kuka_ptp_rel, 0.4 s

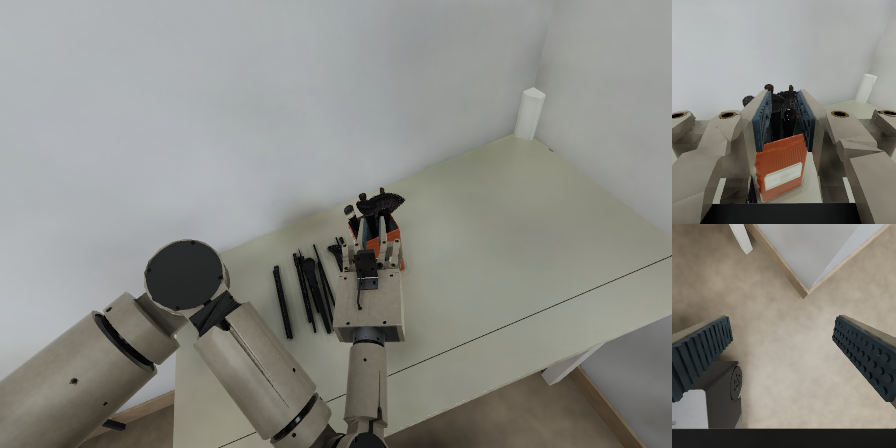R joints 118 -87 69 82 -9 -59 -154, 411 -447 -234, 32 -3 -95, -2 -100 2, 76. L joints -28 109 36 -96 -25 122 -138, 626 166 204, 95 28 -14, 29 -96 2, 22. Base. Head 25 53. Camera 341 19 607, 53 39 -75, 35 -91 -23

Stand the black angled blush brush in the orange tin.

END
